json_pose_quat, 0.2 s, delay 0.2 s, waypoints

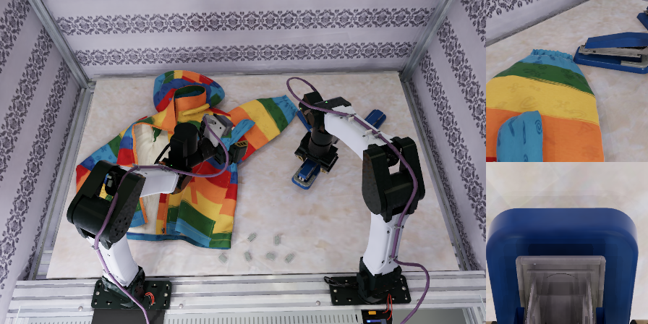R 348 -196 58, -2 -1 -100, -59 -81 1, 56. L 409 37 134, 63 -74 -25, -76 -65 -1, 86. Camera -150 8 953, 49 1 -87, -2 -100 -1
{"right": {"position": [0.348, -0.196, 0.058], "rotation": [0.005, 0.950, -0.312, -0.007], "gripper": 0.056}, "left": {"position": [0.409, 0.037, 0.134], "rotation": [0.254, 0.718, -0.334, 0.555], "gripper": 0.086}}

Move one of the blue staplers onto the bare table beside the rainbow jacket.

{"right": {"position": [0.347, -0.211, 0.056], "rotation": [0.005, 0.902, -0.433, -0.004], "gripper": 0.040}, "left": {"position": [0.383, -0.029, 0.121], "rotation": [0.298, 0.698, -0.389, 0.523], "gripper": 0.085}}
